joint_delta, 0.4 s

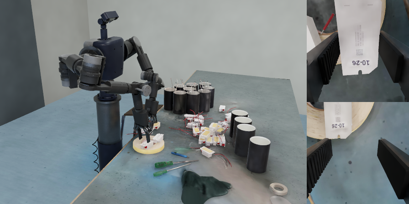R joints 0 49 -15 -106 87 64 -5, 384 -276 110, 7 19 -98, 94 -34 0, 53. L joints -124 -109 165 -88 -35 100 22, 330 -89 78, -8 -23 -97, -94 33 0, 42. Camera 958 -1669 885, -33 88 -34, 94 35 0

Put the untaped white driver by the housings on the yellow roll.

R500500500500500500500501 L507489506513506495499494
